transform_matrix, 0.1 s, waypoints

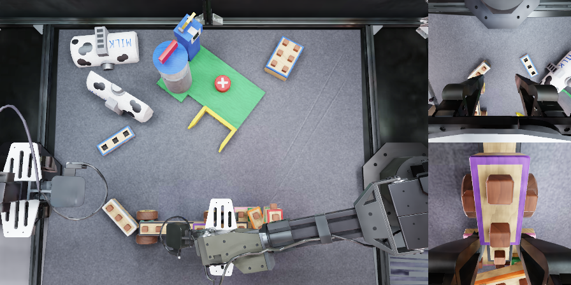R -106 -48 64, 1 -19 -98, 100 0 1, 31. L -7 305 205, 0 -4 -100, 100 0 0, 53. Camera 2 -9 844, 12 0 -99, 0 -100 0
right matrix: -0.001 1.000 0.007 -0.106 0.981 0.002 -0.192 -0.048 -0.192 0.007 -0.981 0.064; gripper: 0.031
left matrix: -0.003 1.000 0.001 -0.007 0.999 0.003 -0.039 0.305 -0.039 0.001 -0.999 0.205; gripper: 0.053

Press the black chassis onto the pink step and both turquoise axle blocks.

right matrix: 0.005 1.000 0.003 -0.103 0.985 -0.004 -0.175 -0.041 -0.175 0.004 -0.985 0.069; gripper: 0.000
left matrix: -0.002 1.000 0.007 -0.007 1.000 0.003 -0.007 0.303 -0.007 0.007 -1.000 0.199; gripper: 0.054
